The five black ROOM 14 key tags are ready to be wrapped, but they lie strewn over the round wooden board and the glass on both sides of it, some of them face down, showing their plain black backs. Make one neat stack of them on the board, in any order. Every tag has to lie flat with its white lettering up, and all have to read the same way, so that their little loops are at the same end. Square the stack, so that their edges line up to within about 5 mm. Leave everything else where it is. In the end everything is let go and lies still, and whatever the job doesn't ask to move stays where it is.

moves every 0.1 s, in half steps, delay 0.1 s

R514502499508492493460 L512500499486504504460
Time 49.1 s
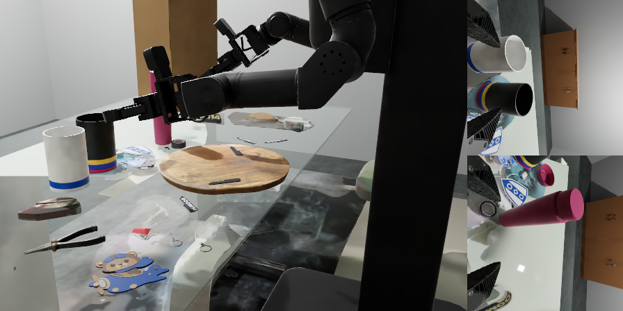C519 R466572636422560520526502596095e597527605 L420570536418527551553500585095e549527466

R530502498517484486460 L523502499472508510460
R554508497532468474460 L547504501449518518460e490474417
R569516494544454465469 L565508501430526524470e482464397
R571522495548444462486 L574510506426534524485
R567524498548442462494 L575512508427536522493
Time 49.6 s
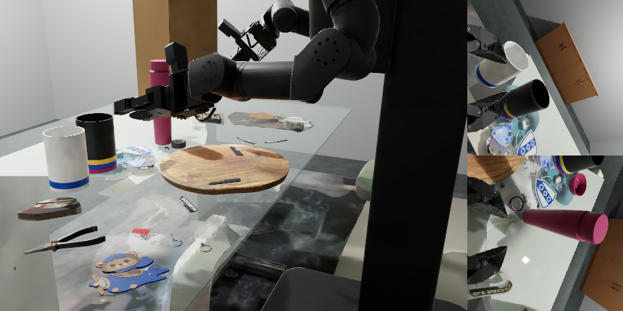C519 R480575634433573515492472596046e600518622 L431571534421538548561549563046e546522452

R562526504546438461500 L572514505428538520500
R557528499543434462500 L573516508430538517500
R554528509542432464500 L574520506431542515500
R552532505538432464500 L575520508432544513500
R546532511532430465500 L575524504433546510500
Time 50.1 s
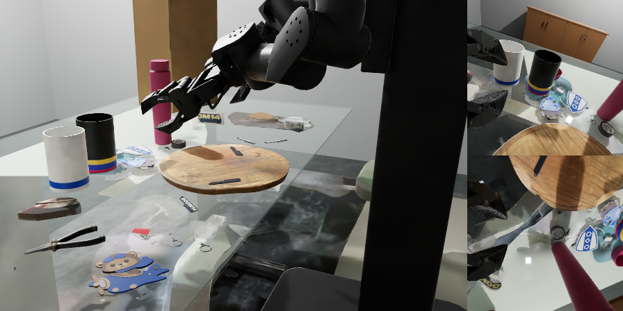C519 R494584632451586511436456563045e597499648 L446575533428554543560580501044e536515439

R544534508530428466500 L578526508438548505500
R543538516526428469500 L576530502441550500500
R543542509522428468500 L578534499441548496500
R541544517519428469500 L579538497446546491500
R538548509514426469500 L582542499451546485500
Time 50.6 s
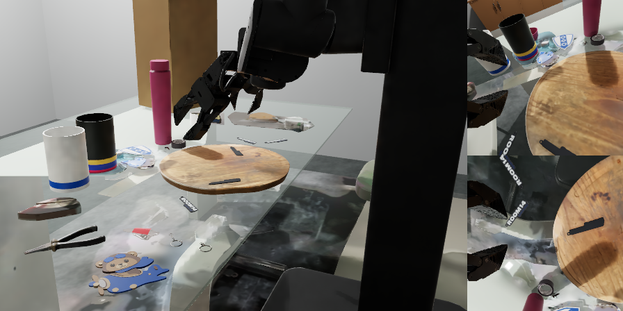C519 R508596630477597504403477489045e588488657 L469585533448579532543557430044e520511435

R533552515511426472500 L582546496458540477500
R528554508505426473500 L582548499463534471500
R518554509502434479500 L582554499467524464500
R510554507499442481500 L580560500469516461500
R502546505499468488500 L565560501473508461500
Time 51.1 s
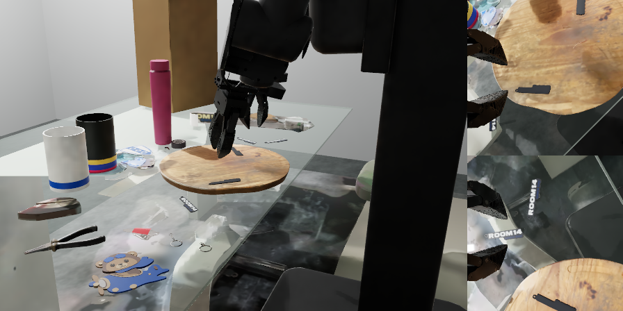C519 R517609632498600500425498434045e580489657 L490598530478597513531520407044e514513440

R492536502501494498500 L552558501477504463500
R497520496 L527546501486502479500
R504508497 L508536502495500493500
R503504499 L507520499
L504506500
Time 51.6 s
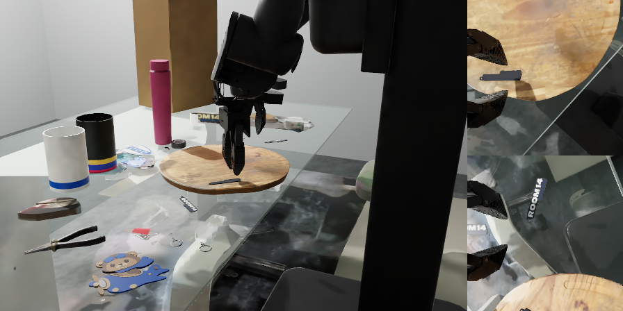C519 R516615633500600500430500429045e575492655 L499610530500600500530500405044e512519449

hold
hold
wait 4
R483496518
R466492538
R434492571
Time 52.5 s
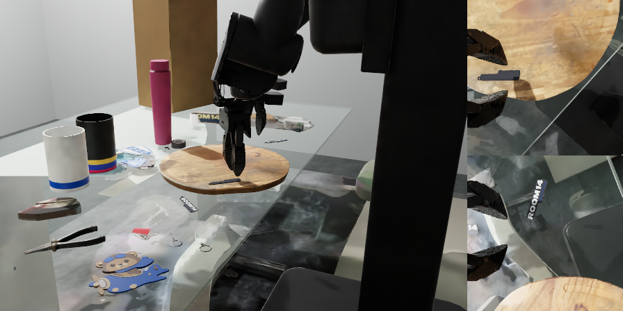C519 R516615634501600499430500428045e573493655 L499610530500600500530500405044e512519449

R415498591
R427500572
R449500545
R475500516
R489498508
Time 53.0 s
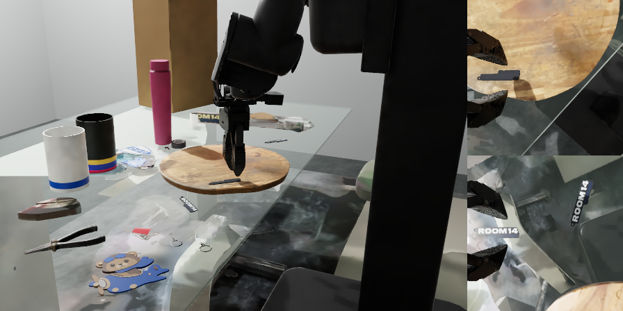C519 R502616650501600500430500429045e562494652 L499610530500600500530500405044e512519449

R497498501
R497498501
R496498503
R496498503
hold
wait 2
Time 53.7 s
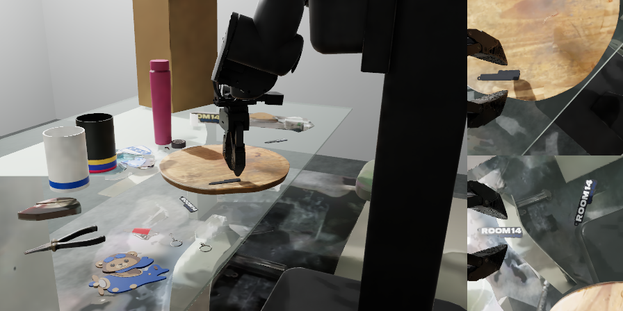C519 R501616650500600500430500429045e561494652 L499610530500600500530500405044e512519450

hold
R500506500 L495508502
R498512499 L492516502
R501514498 L491518504
R501516498 L492516502
R504514500 L496510503
R505510498 L497506501
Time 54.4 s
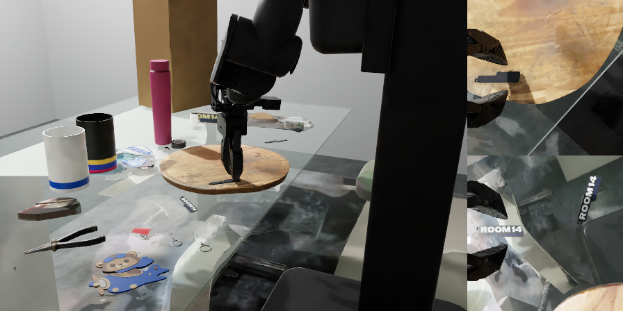C519 R500618650500600500430500429045e559495651 L498614531500600500530500405044e512520451

R504504497500498500491 L499504502500500500491
R504504497500498500491 L500502500500500500491
R504502497500500500494 L500500500500500500493
R505502498
hold
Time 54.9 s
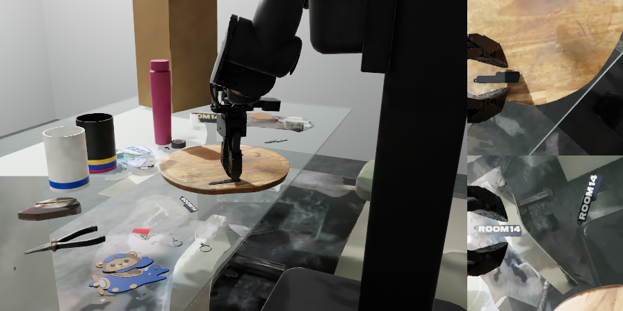C519 R501619649500600500431500428037e559495651 L498614531500600500530500405036e512520451

hold
hold
R500500500500500500492 L500500500502500501493
R500500500500500500492 L500500500502500501493
R500500500500500500487 L500500500500500500488
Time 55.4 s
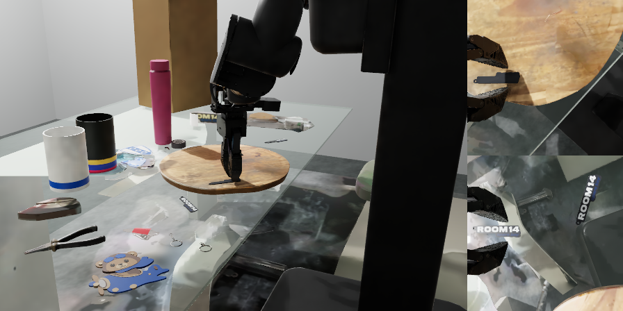C519 R501619649500600500431500428031e559495651 L498614531500600500530500405031e512520451

R500500500500500500491 L499500502500500500491
R500502500500500500485 L499500502500500500485
R502502501500500500488 L500502500500500500488
R503502499501500498492 L500502500500500500492
R503500499501500498494 L498500499500500500494
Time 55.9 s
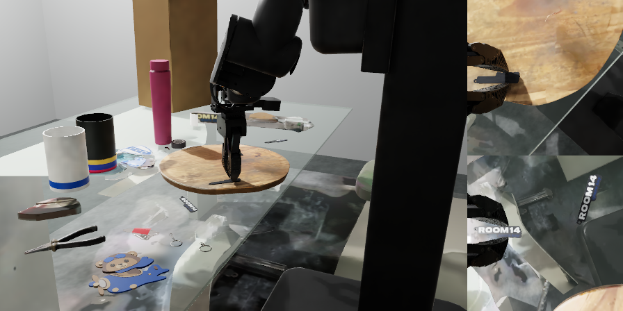C519 R501619650500600500430500428020e559495651 L498614531500600500530500405020e512520451

R503500499500498500494 L498500499500500500494
R503500499500498500494 L500500500500500500494
R503500499500500500504 L500500500500500500504
hold
hold
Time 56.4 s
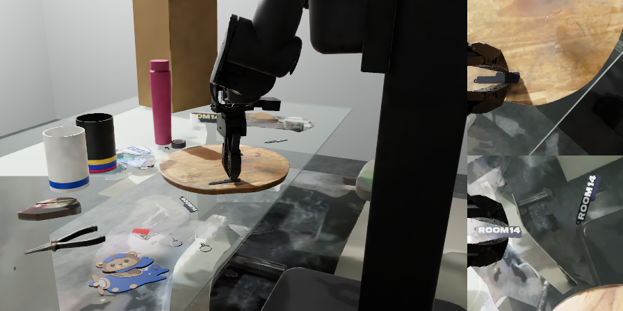C519 R501619649500600500431500428020e560495651 L498614531500600500530500405020e511519450

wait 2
R499482488500496500500 L499484497502502501500
R497462476500492500500 L497468496503504499500
R489450433499478502500 L492450482512518495500
R482446397499468502500 L482438470519532494500
R478456368499468502500 L468448453519534499500
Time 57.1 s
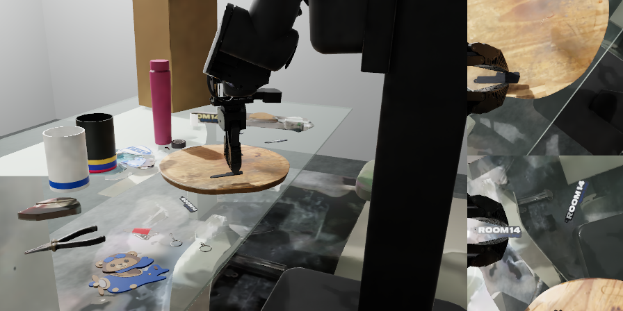C519 R501611637501600500441501419020e561494652 L498605528505600508517507402020e508513444

R478466363499474502500 L469464456521532500500
R480476351496478503500 L476480460512520499500
R484482348496482503500 L479488471504508500500
R486488345497486501500 L491494491
R486492345497490501500 L493498496
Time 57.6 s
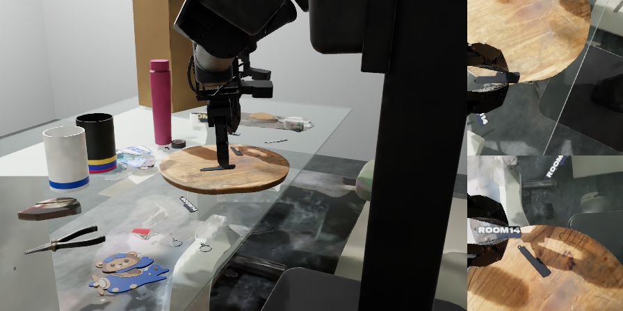C519 R497604603500600502456502410020e556500645 L493600520508598517501517401020e501500433

R487498343496492500500
R487502343496494500500
R486508345
R487512343
R490522358
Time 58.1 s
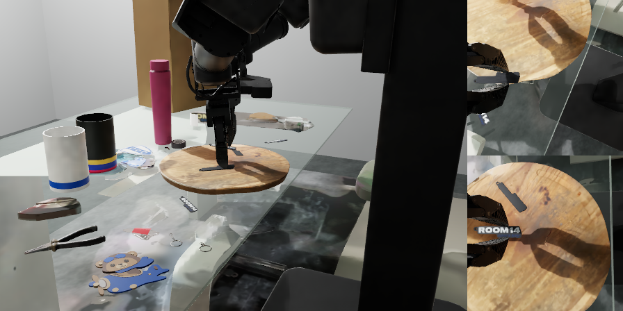C519 R493606566500600501458501409020e546510628 L493600520508598517501517401020e501499432

R491528373
R495532420
R498530453
R498522487
R499510493
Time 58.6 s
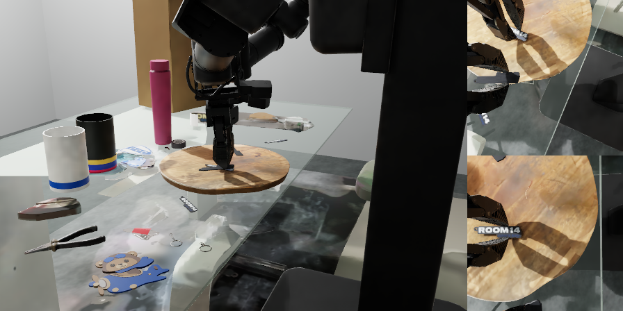C519 R492613549501600500459500409020e540516613 L493600520508598517501517401020e501499432

R497504496
R497500496
R497498496500498500514
R497498496500498500513
R496498498499498502510
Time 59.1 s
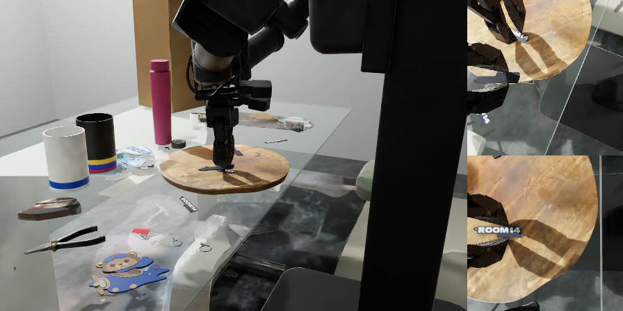C519 R493614549501600500459500409029e540516612 L493600520508598517501517401020e501499432

hold
hold
hold
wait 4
R503482504495500502496 L506488510508504498500
R503464506488500505500 L512476520517506493500
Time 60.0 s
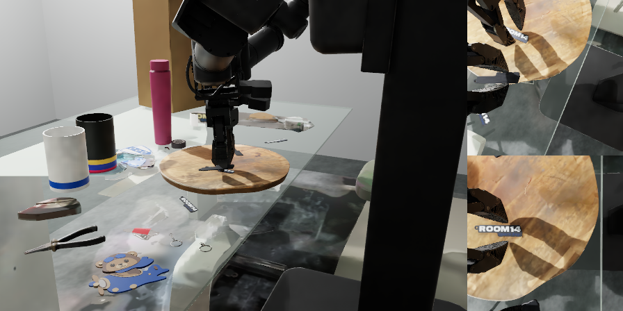C519 R493612548500600498460498408032e543515617 L494599521509598520501520402020e501497431

R510442519465502515500 L520456535533510488500
R518430530446502525500 L525444547548514487500
R531432557444504524500 L524442545552516487500
R535436557444502524500 L526446541551516485500
R532438558442502523500 L522450539552514487500
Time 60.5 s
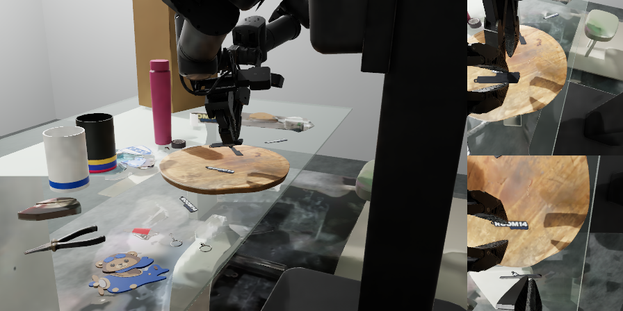C519 R495593552479586453467448421029e561507640 L501584534526578557494560420020e499491428

R536440560443504522500 L520452543556512489500
R533442561444504524500 L523454542556510489500
R534446555444502524500 L524456545556510489500
R533450549442502523500 L527458546558508490500
R528448545439502524500 L525458550559506491500
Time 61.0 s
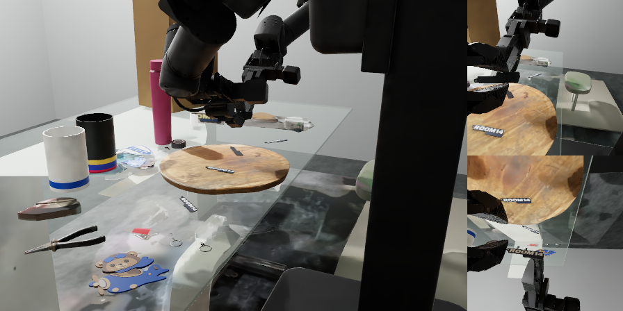C519 R502574563463538415486407465029e579497652 L506570547538534586495594465020e500496431

R522456530444502520500 L526466545554504493500
R516464517448502520500 L526474544548502492500
R505476491469500511500 L520486535530500496500
R497492476492500502500 L514498528513500498500
R493490483 L509500514
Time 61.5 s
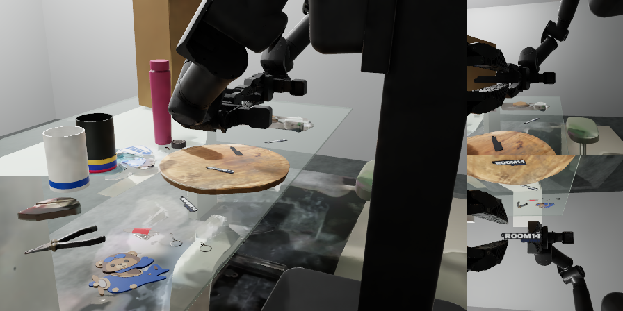C519 R506565566460501408500400499029e580501650 L511563557541501591499600500020e504507438

R497496494 L506502506
L504502500
L503502499
L503502499
L504502500
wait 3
R494498490
R489496483
R487492477
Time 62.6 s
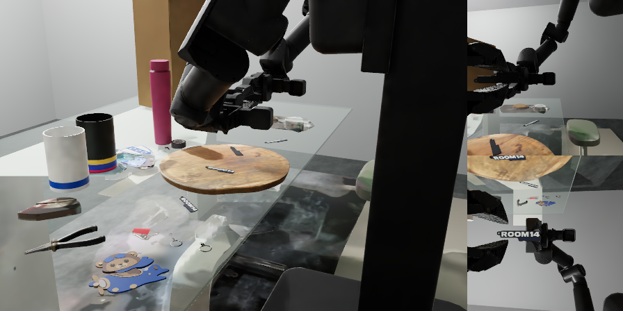C519 R504564564460501409500400499029e580501649 L512563557541500591500600500020e504509439

R487494477
R491496484
R497496489
R498498495500500500478
R499498497500500500478
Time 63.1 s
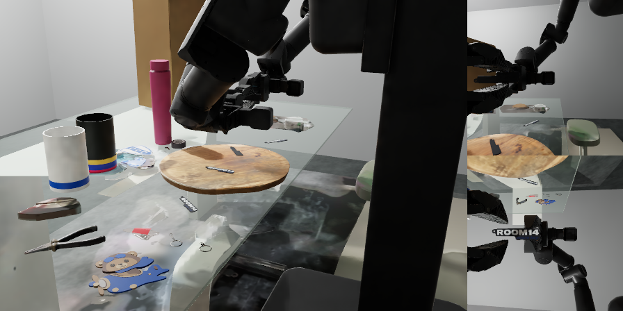C519 R502564561460501409500400499023e579503648 L512563557541500591500600500020e504509439

R501498498500500500484
R501498498500500500495
R501498498500500500495
R500498500500500500494
hold
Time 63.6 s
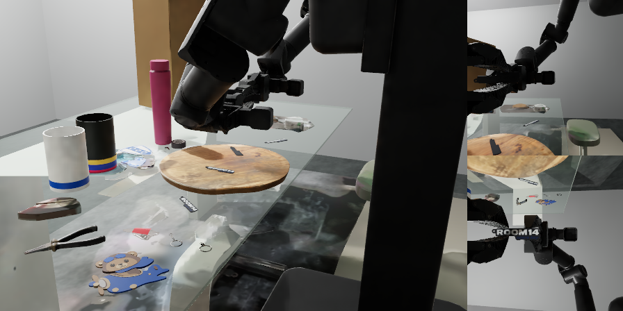C519 R502564560459501409500400499013e579503648 L512563557541500591500600500020e504509439

hold
L500500500500500500514
L500500500500500500513
L500500500500500500510
hold
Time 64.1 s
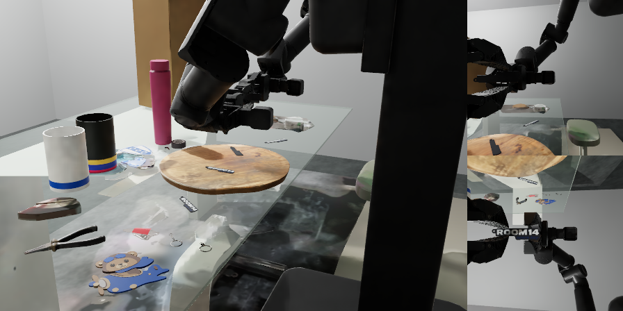C519 R502564560459501409500400499013e579502648 L512563557541500591500600500029e504508439

R503508515506500497490 L490504481498500504507
R504514530513500493490 L481508463496500507506
R490532531538500484490 L463520442483500527500
R473548522561500476490 L451530431471502546500
R460542506563500475490 L447532426466506550500
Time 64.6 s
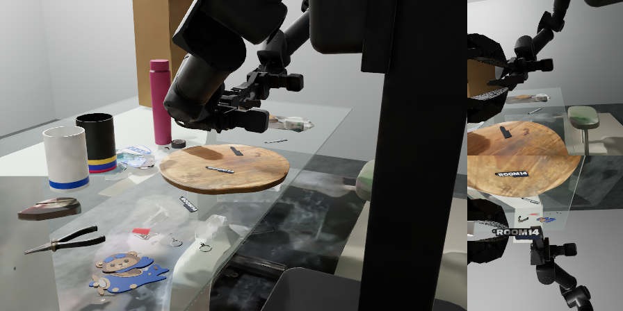C519 R502571564461524411489403478013e579499651 L507567549540514590486599491037e502502434

R457544495562500474490 L451536431467510548500
R452546483559498475490 L452538433466512546500
R447546476558498477490 L449540434465514545500
R445546468557498478490 L448542436461516543500
R447548463555496477490 L448544440460516540500
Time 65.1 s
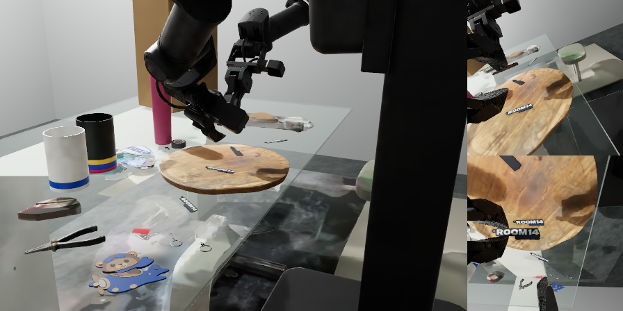C519 R490589565476582448465443426013e565502645 L493581528532563571441572462037e498486426

R447552460554496475490 L449546443462516536500
R444554461556498476490 L449548443459516535500
R452550463552498480490 L450550446456516531500
R461546463544498481490 L450552453457516529500
R473538474527498487490 L452560454456514526500
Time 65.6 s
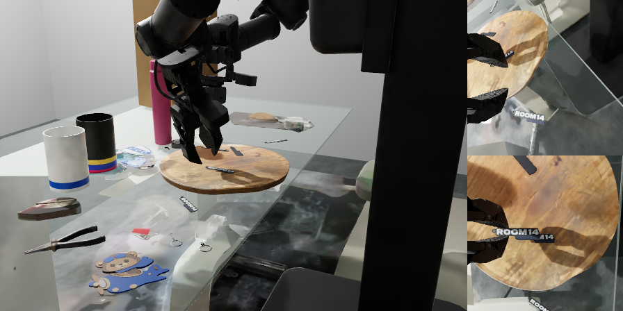C519 R480604559498600495458495409013e540510624 L481596511515593534418531452037e495489430

R481528481511498497490 L456564456455512524500
R492516498 L463566467459508521500
R497504501 L471566473464504517500
L487552486480502507500
L496538495
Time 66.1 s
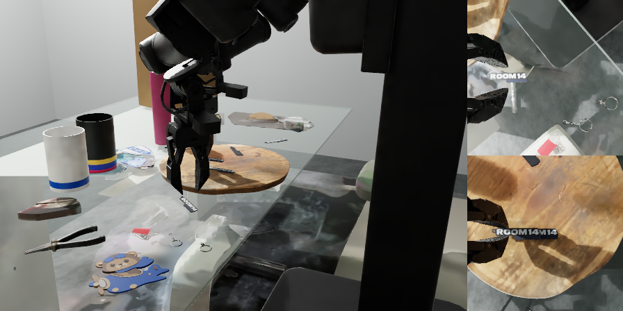C519 R478607556500600499458499409013e533510613 L473613502500600501412500453037e492503443

L496520495
L499506497
Le490494501
hold
L496500495
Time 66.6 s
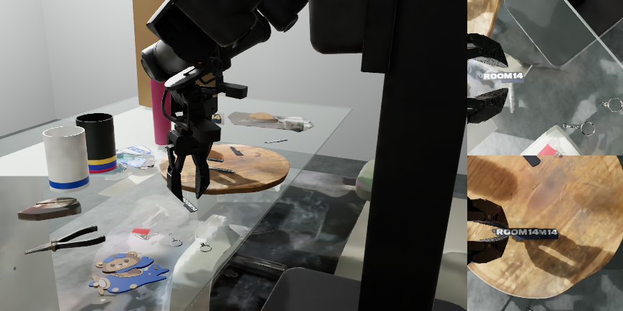C519 R478607557500600500458500409013e533510613 L472615502500600500412500453037e492505444

hold
hold
hold
hold
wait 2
R513506493500500500505 L502506501
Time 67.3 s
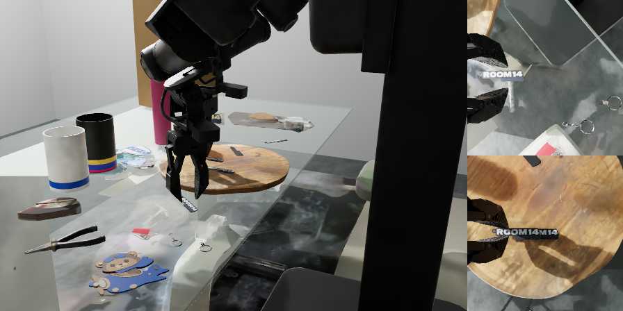C519 R478607557500600500459500409013e533511613 L472615501500600500412500452037e492504445

R526512489 L504514502
R539522482 L505516503
R543528484 L506516501500498500500
R530524487 L504512500
R517518493 L504508500
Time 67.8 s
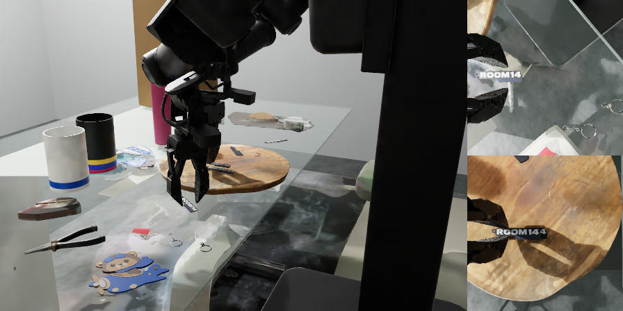C519 R483611554499600500459500409013e536513613 L472618502499600500413500452037e492505445

R507510499 L502504501
R505504498
R504502497
R504502497
R504502497
hold
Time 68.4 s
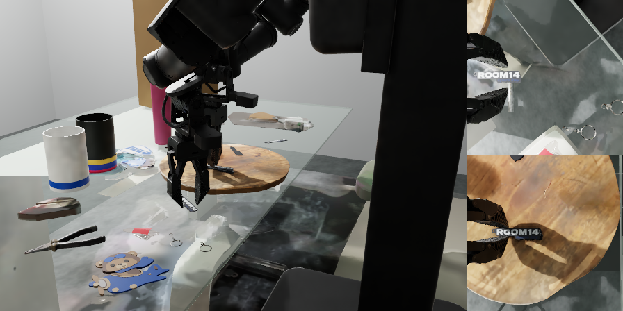C519 R484612554500600500459500409013e536513613 L473619501499600500413499451037e492506445

hold
hold
R500500500501500498518 L502500501500500500491
R500500500501500498518 L500500500500500500491
R498500499500500500514 L500500500500500500478
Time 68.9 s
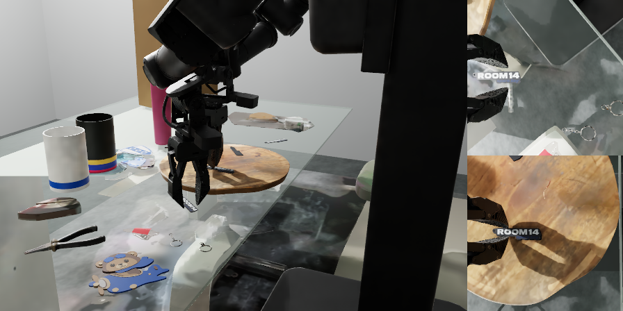C519 R485613553500600500458500409025e536514612 L473619501499600500413500452031e492506445

R498500499500500500506 L500500500500500500482
L498498499500500500488
L498498499498500499493
L498498499498500499493
L498498499500500500494
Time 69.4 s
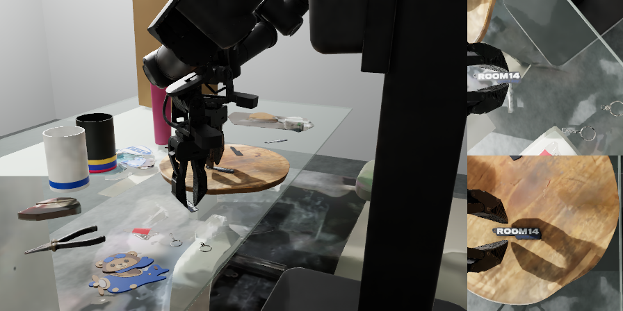C519 R485613553500600500458500409031e536514612 L473619502500600500412500452020e492506446

L498498499500500500504
L498498499500500500490
hold
L499498502500500500504
R504482509500506500507 L502478508500496500500
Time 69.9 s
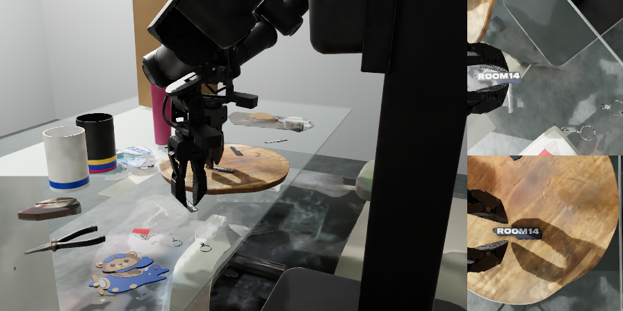C519 R485613553500600500458500409031e537514613 L473619501500600500412500452020e492506446

R509466516500512500508 L505456516500494500500
R524464545500534500506 L512442559502480501500
R540466569500552500500 L521436593502464501500
R553480583498556499500 L530452618503460499500e511546556
R556490587498556499500 L529468620501460498500e507542563
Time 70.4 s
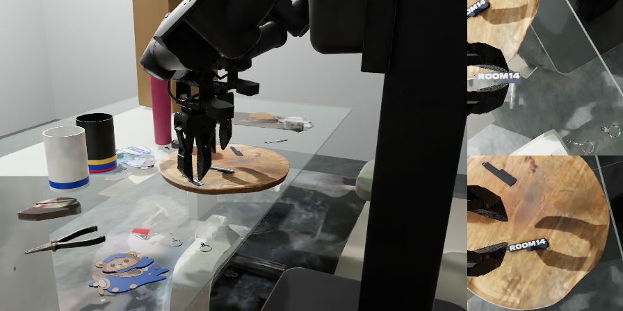C519 R489604563500600500435500424038e547515622 L476606515499600500423499436020e495511451

R556504589499556497500 L533482624501462498500
R556512589499556497500 L537492626501460498500
R550524579500552500500 L537506613501462498500
R544532567500548500500 L536516601501466498490
R531532539501528498500 L524524561499478497504
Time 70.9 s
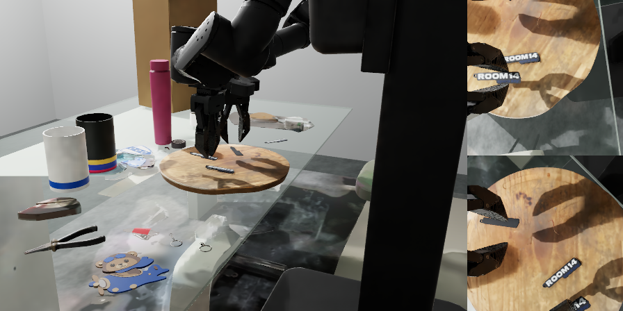C519 R500606584499600500407499465038e566517632 L483603546499600500451499413020e500522469

R519530519501512498500 L519528533499490497500
R508518506 L505520507
R505506503 L505506503500500500490
hold
L503502499500500500504
